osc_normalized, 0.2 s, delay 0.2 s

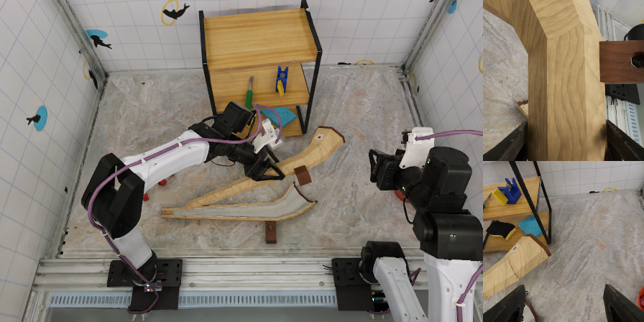R 192 -286 312, 87 12 -48, 6 -99 -14, 60. L 229 -61 175, -19 -82 -55, -89 -10 45, 54. Camera -179 5 951, 49 3 -87, 0 -100 -4

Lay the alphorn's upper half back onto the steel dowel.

[-0.013, -0.055, -0.061, -0.010, 0.167, -0.063, -0.26, 0.015, 0.087, -0.107, 0.077, -0.146, -0.053, 0.14]
